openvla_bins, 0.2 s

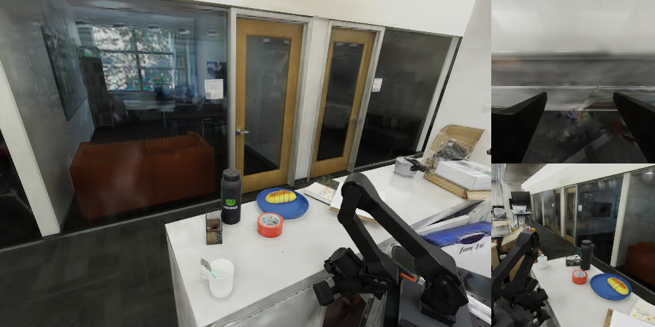R 275 415 807, -33 47 82, 89 -15 44, 85. Camera 622, 3 -92 -39

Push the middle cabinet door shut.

131 119 118 128 128 128 254
